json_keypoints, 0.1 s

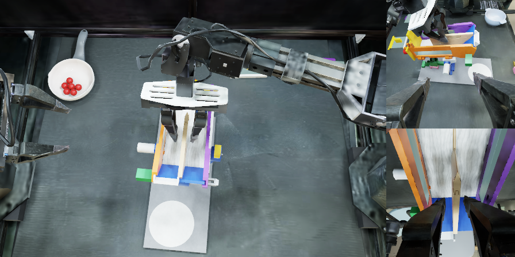R 55 8 200, -41 3 -91, -6 -100 0, 24. L 30 204 304, 8 -87 -49, -100 -9 0, 59. Camera -173 -23 868, 35 2 -94, 2 -100 -1
{"right": {"points": [104.6, 4.9, 309.4, 56.8, 29.9, 200.0, 53.9, -13.8, 200.1]}, "left": {"points": [20.2, 308.6, 362.9, -9.6, 200.7, 304.4, 68.8, 207.8, 304.3]}}

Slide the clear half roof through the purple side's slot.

{"right": {"points": [109.6, 4.2, 310.6, 62.1, 30.1, 201.2, 58.5, -13.8, 201.2]}, "left": {"points": [20.3, 308.6, 363.0, -9.6, 200.7, 304.6, 68.9, 207.7, 304.5]}}
